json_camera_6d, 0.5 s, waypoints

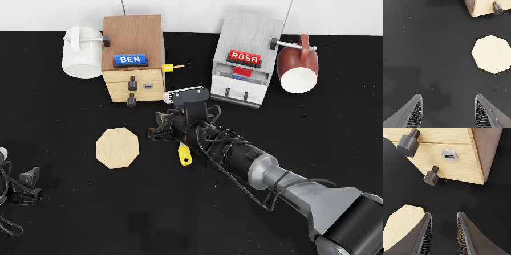R -55 -24 862, -54 -30 79, 84 -22 49, 22. L -309 78 730, 12 -28 95, 98 19 -7, 49. Camera 884, 0 -40 -92
{"right": {"position": [-0.055, -0.024, 0.862], "rotation": [-0.022, -0.929, -0.369, 0.844, -0.215, 0.490], "gripper": 0.022}, "left": {"position": [-0.309, 0.078, 0.730], "rotation": [0.164, -0.939, -0.302, 0.979, 0.193, -0.070], "gripper": 0.049}}

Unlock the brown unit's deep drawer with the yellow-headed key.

{"right": {"position": [-0.057, -0.006, 0.872], "rotation": [-0.017, -0.945, -0.326, 0.844, -0.188, 0.502], "gripper": 0.022}, "left": {"position": [-0.309, 0.078, 0.730], "rotation": [0.163, -0.939, -0.302, 0.979, 0.192, -0.070], "gripper": 0.048}}
